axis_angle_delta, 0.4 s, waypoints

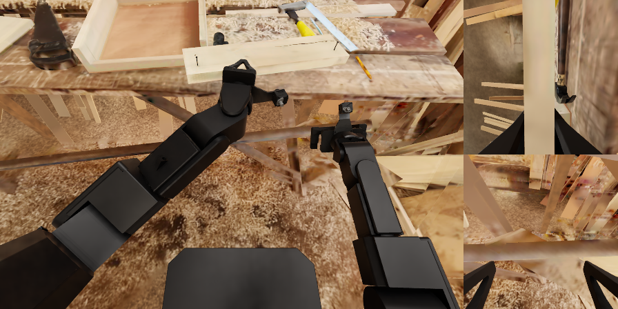R 598 -274 -112, 83 -10 -56, -2 -99 14, 99. L 636 6 87, 99 -15 -7, -6 4 -100, 24. Base. Camera 214 28 412, 49 1 -87, 0 -100 -1

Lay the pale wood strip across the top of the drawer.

right position: 0.0 0.0 0.0; rotation: -0.01 -0.52 -0.85 0.1
left position: 3.4 13.6 3.0; rotation: -0.36 -0.28 -0.89 6.3; gripper: 0.0
base: 0.0 0.0 0.0
